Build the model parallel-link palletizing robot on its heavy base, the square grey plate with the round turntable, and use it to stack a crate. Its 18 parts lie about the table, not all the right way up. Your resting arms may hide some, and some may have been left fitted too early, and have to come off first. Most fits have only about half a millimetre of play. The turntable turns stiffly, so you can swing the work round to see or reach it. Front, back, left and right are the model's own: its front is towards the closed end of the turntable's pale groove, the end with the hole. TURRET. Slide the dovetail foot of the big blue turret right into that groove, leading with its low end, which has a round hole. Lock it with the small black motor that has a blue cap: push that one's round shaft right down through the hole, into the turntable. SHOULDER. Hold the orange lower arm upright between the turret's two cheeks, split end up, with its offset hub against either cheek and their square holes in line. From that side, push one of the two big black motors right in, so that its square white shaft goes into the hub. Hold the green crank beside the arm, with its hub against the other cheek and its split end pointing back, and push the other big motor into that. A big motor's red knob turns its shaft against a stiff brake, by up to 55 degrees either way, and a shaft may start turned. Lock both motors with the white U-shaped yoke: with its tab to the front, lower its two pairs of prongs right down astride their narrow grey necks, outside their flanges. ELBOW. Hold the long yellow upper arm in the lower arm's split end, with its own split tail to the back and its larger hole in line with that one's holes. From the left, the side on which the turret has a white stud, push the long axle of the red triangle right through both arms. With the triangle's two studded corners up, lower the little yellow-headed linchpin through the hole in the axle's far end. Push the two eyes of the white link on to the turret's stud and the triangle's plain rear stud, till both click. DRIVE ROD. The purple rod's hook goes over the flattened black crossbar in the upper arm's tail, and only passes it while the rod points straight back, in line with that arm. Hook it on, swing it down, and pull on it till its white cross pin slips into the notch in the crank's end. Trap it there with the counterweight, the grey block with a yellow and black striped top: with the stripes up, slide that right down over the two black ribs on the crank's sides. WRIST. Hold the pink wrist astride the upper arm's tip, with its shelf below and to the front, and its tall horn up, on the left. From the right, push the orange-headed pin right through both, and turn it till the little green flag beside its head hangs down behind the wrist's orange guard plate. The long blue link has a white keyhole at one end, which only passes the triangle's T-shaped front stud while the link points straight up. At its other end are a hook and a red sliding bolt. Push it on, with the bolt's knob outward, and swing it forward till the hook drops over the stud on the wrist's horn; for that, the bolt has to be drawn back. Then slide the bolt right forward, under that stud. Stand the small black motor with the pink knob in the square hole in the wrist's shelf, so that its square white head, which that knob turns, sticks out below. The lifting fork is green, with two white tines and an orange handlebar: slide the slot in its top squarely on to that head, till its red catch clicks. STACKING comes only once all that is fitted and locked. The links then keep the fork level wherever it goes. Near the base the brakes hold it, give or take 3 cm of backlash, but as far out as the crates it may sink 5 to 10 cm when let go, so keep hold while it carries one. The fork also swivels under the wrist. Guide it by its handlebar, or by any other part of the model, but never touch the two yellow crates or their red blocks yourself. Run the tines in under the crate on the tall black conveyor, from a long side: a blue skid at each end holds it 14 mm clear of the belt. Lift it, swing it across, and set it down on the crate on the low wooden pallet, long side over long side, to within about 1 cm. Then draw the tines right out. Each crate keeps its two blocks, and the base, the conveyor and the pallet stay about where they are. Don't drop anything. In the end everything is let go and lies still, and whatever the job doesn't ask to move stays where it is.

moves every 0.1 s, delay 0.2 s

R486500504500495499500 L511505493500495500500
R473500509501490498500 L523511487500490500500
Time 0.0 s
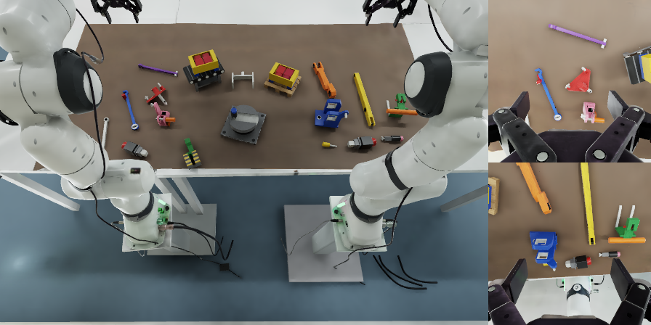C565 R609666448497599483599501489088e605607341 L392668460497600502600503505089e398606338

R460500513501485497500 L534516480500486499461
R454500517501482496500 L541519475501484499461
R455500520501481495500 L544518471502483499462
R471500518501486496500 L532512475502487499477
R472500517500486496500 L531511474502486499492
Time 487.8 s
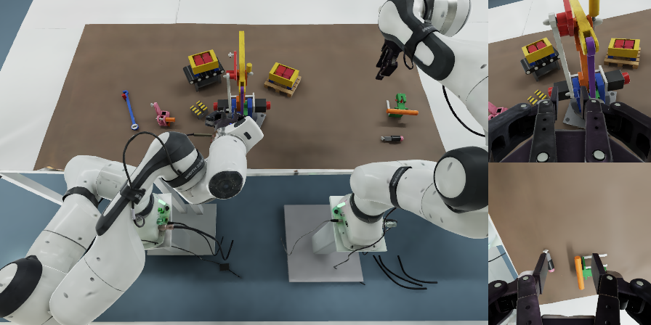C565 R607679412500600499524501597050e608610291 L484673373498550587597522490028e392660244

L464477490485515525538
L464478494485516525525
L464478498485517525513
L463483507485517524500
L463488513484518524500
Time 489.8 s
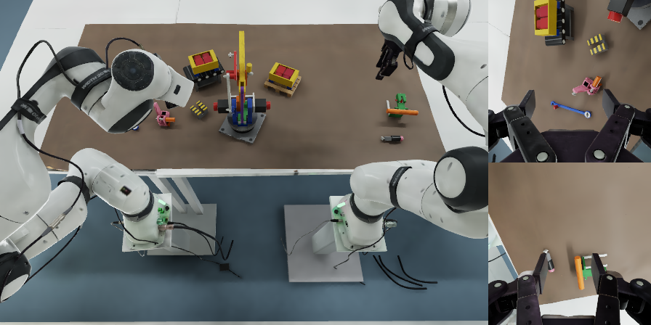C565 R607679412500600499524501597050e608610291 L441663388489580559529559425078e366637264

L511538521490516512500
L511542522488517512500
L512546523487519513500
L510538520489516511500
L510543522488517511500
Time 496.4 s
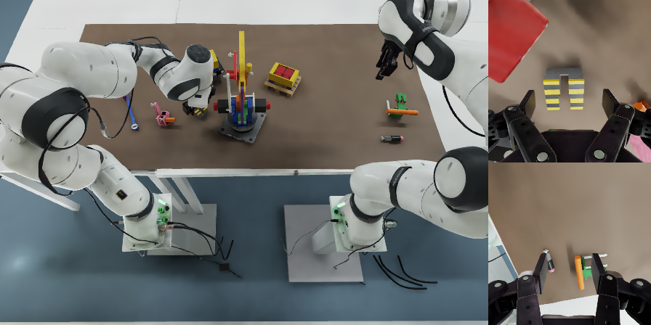C565 R607679412500600499524501597050e608610291 L449732416482597516428498430078e399605326

L496522515
L496521515
L496518515
L496518515
L495518515
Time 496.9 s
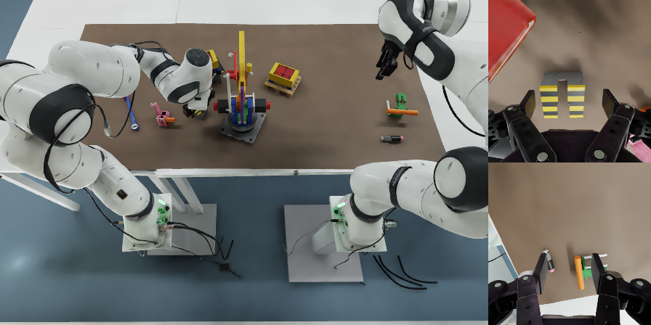C565 R607679412500600499524501597050e608610291 L449736416483597516429498430078e401605328

L496516514
L496514514502499502500
L496512514502499502500
L496511514502499502500
L497510514503499502500
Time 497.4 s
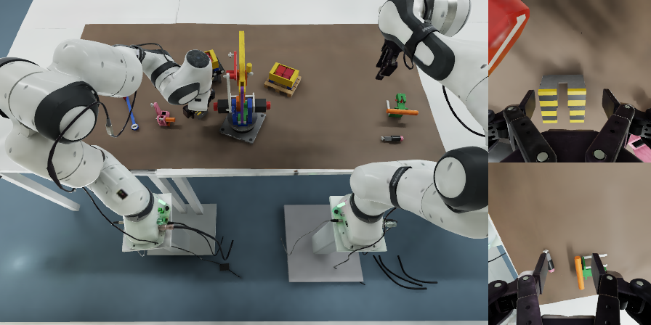C565 R607679412500600499524501597050e608610291 L449739417483597515429498430078e402605330

L497510514503499502500
L498510512
L499508509
L501504507
L501500505
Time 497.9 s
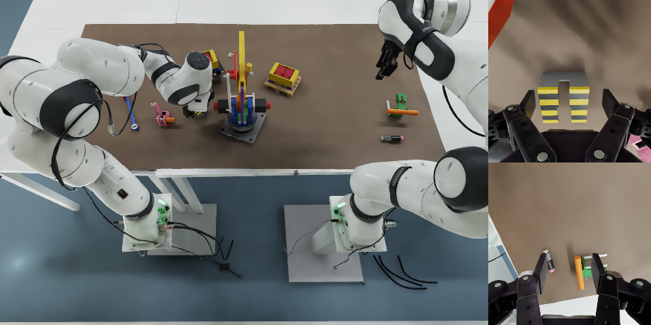C565 R607679412500600499524501597050e608610291 L447741419482597517429499430078e403605332

L501498502
L500497500
L499497498
L499498498
L499498497
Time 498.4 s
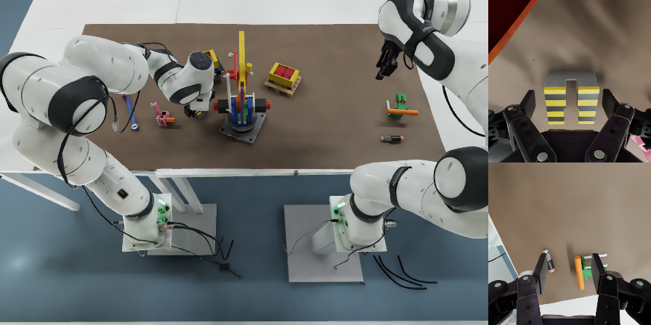C565 R607679412500600499524501597050e608610291 L448742421481597517430499429078e405606334

L499498497
L499498497
L499498497
L499498497
L499498497
L499498498
L499498498
L499498497
L499498497
L499498497
L499499498
L499499499499501500460
L500500499499501500460
L500500500499501500460
L500501500499501500460
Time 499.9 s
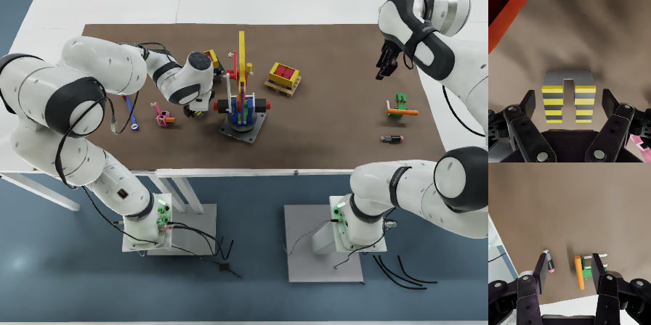C565 R607679412500600499524501597050e608610291 L448741420481597517430499429070e404606333

L501501500499501500460
L501501500499501500460
L501501500499501500460
hold
hold
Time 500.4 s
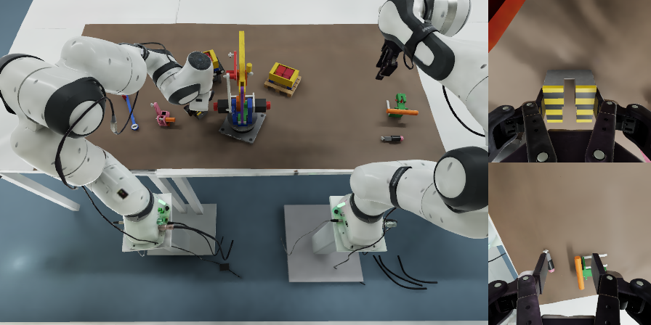C565 R607679412500600499524501597050e608610291 L448741420481597517429499429053e404606333

hold
hold
hold
hold
hold
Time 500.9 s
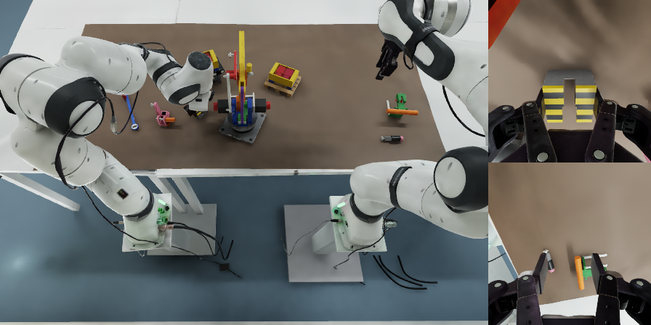C565 R607679412500600499524501597050e608610291 L448741420481597517429499430053e404606333

hold
L500487500
L500473500
L503454491501504500490
L508437482502509499490
L514429467503514498490
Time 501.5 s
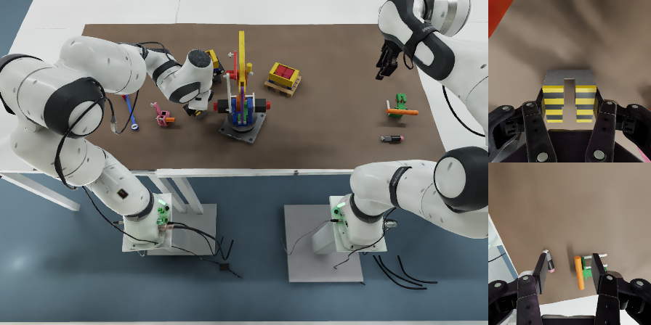C565 R607679412500600499524501597050e608610291 L447739419480597515429496430053e403605331

L516428455503517497490
L515433447503518496490
L513439442503519496490
L512443442504519497490
L512445443504519497490
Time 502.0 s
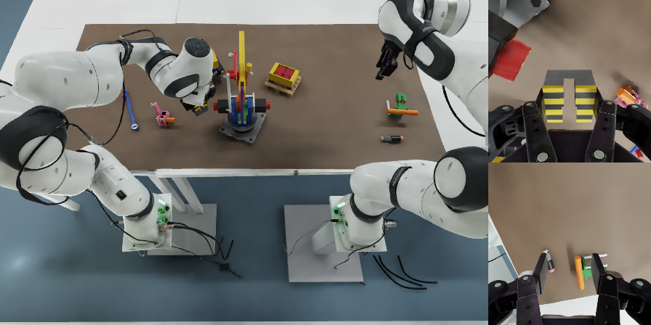C565 R607679412500600499524501597050e608610291 L452718408483597517418495443053e390606315

L516453449504517497490
L519460455504516497490
L521468462504514498490
L528479467504513498490
L534487471504513499490
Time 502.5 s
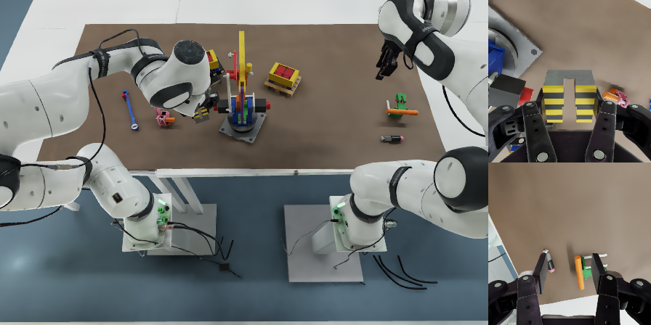C565 R607679412500600499524501597050e608610291 L458701388489597521407497463053e373611301

L539491474504512499490
L543496478504512499490
L547500483504512499490
L552504487504512498490
L556507489503512499490
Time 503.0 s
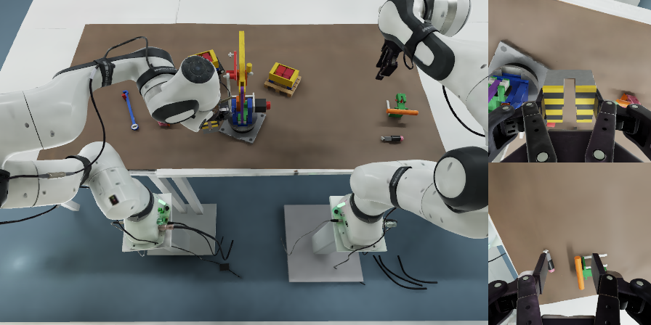C565 R607679412500600499524501597050e608610291 L468699375492597524402498479053e369612301

L557509490503512500490
L555508492502511500490
L543505496502508500490
L539503502502506499490
L535502507502504499490
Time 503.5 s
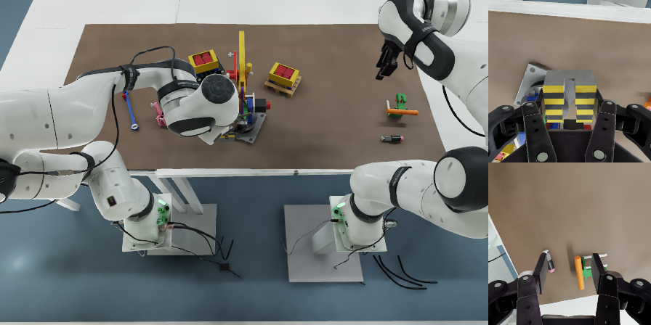C565 R607679412500600499524501597050e608610291 L483702368496596527400498494053e376609306

L533501509502503498490
L528500509502502498490
L522499512503502499490
L518497515503501499490
L515496517503501499490
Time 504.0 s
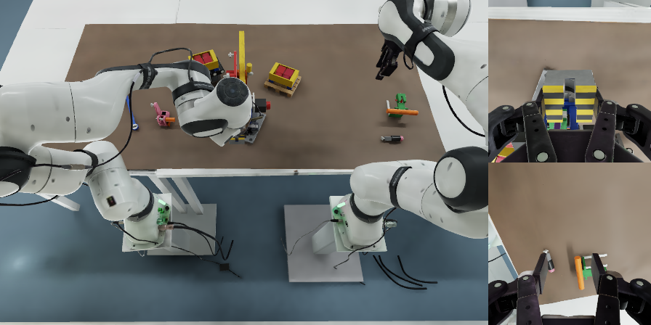C565 R607679412500600499524501597050e608610291 L490705368497596526400497498053e383607309

L513495520504501498490
L512496522504501498490
L511496524504500498490
L511496523504500499490
L511496520504500499490
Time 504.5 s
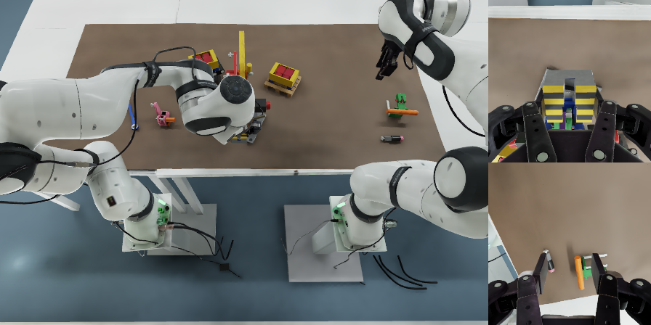C565 R607679412500600499524501597050e608610291 L492705369497597526400497499053e386606311

L511496518504501499490
L511496516504501499490
L510496516504501499490
L510495515505500499490
L509496514504500499490
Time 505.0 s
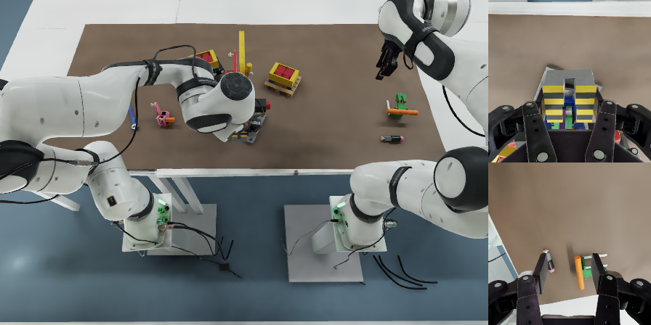C565 R607679412500600499524501597050e608610291 L492705371497597525400497499053e387606311

L507498509
L504500504
hold
hold
L499499499
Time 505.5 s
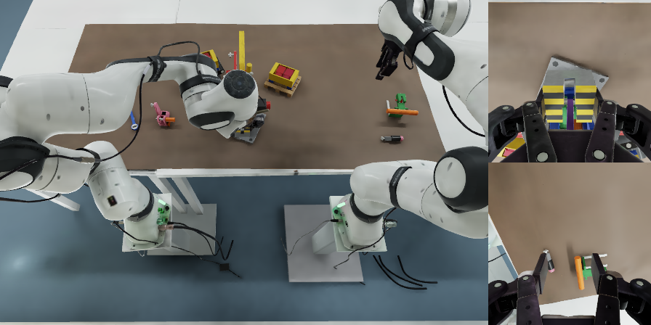C565 R607679412500600499524501597050e608610291 L495704375498596529400498500053e389606312

L499499498
L499499498
L499499498
L499499498
L499499498
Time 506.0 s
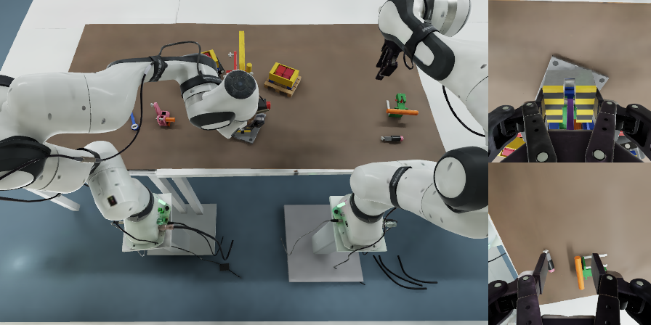C565 R607679412500600499524501597050e608610291 L495704375498596529400498499053e389606313

L499499498
L499499498
L499499498
L499499498
L498499498
L498499499
L498499499
L498499499
L498499499
L497500502
L497501505
L497502506
L496502509
L497503512
L497503512
L498503513
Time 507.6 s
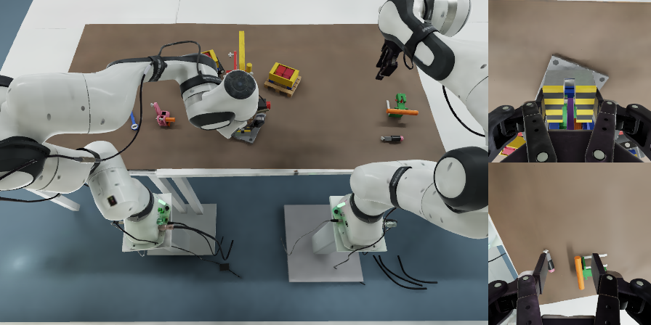C565 R607679412500600499524501597050e608610291 L495704376498596529400498499053e389606312

L498503514
L498503514
L499504516
L499504517
L500504516
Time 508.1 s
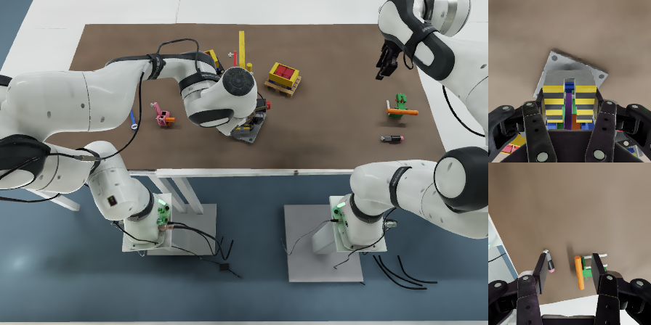C565 R607679412500600499524501597050e608610291 L494703378498595530400499498053e389606313

L501506516
L501507517499503501490
L502507516499503501490
L502508517499503501490
L502509516499503502490
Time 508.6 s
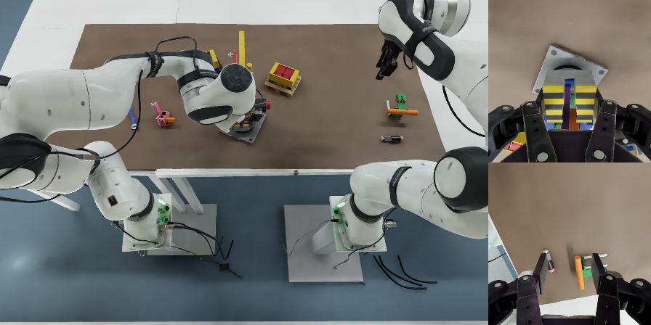C565 R607679412500600499524501597050e608610291 L493703381499595530400500497053e389606313

L502510516499503502490
L502510517499502502490
L502510518499502502490
L502510519499502502490
L502510518499502502490
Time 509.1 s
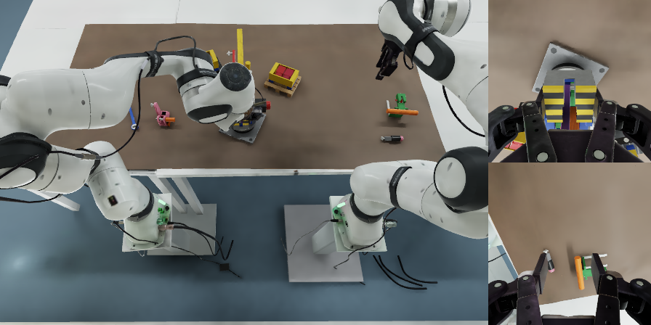C565 R607679412500600499524501597050e608610291 L493703382499595530400500497053e389605313

L502509518499502502490
L502509518499502502490
L502509518499502502490
L502509518499502502490
L500500500500500500490
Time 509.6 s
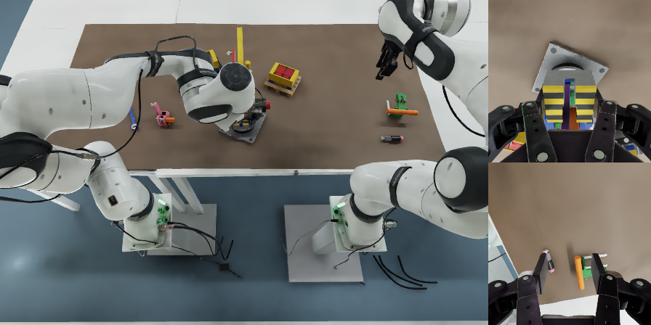C565 R607679412500600499524501597050e608610291 L493703382499595530400500498053e389605313

L500500500
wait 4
L500500499499500500490
L501500498
L502500498
L504499499
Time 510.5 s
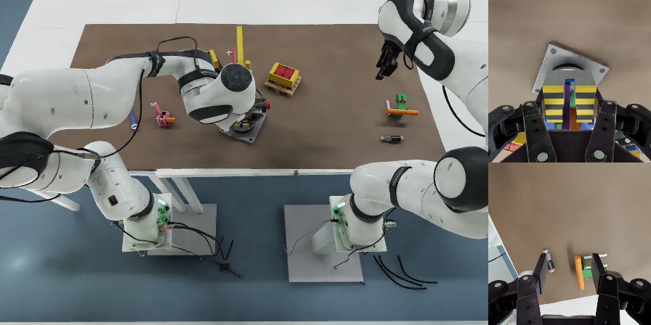C565 R607679412500600499524501597050e608610291 L493704382499595530400499498053e390605313

L503499499
L503500498
L503500498
L503500497
L503500497
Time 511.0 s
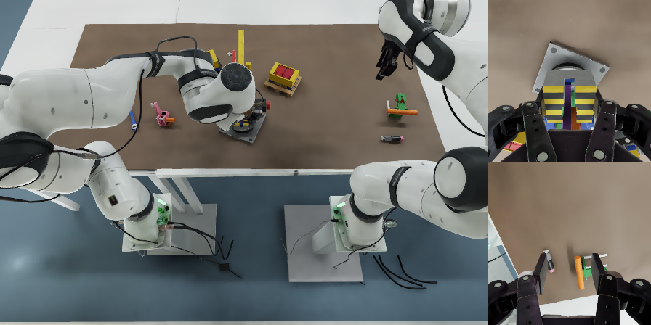C565 R607679412500600499524501597050e608610291 L493704382499595531400500498053e390605313

L503500497
L503500498
L502500498
L502501498
L501502498
L501502499
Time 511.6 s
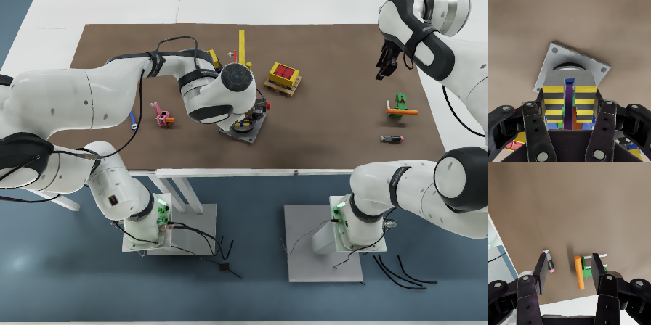C565 R607679412500600499524501597050e608610291 L494703382500595531400500498053e390605313

hold
hold
hold
hold
hold
